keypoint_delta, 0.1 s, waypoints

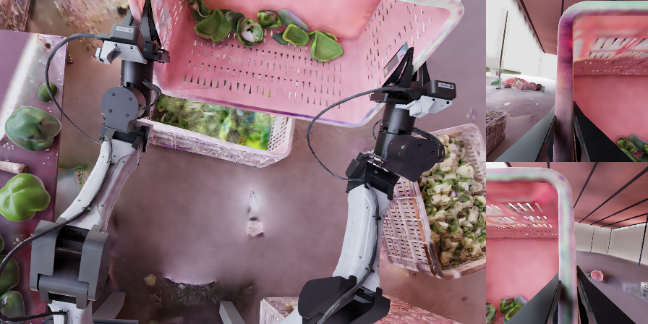R 409 431 289, 8 -40 92, 98 -13 -14, 16. L -80 501 369, 6 -42 91, 98 -16 -14, 17. Camera 850, 20 96 18, 98 -20 0

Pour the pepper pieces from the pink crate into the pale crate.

R489425431523564514492568519 L485426424500570521532564517
